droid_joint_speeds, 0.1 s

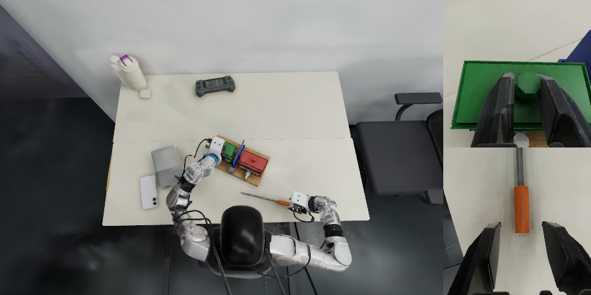R joints 14 -77 -5 -5 27 1 66, 169 -242 44, 11 53 -84, 97 -24 -2, 34. L joints -60 40 -24 -1 -73 58 30, 404 63 131, 74 -32 -59, -39 -92 1, 16. Camera 36 51 1104, 34 2 -94, 3 -100 -1

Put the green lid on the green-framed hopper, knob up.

[-0.41, 0.26, 0.46, 0.13, -0.27, 0.01, -0.12, 0.56, 0.02, 0.00, 0.00, -0.02, 0.01, -0.02, 0.03, 0.56]
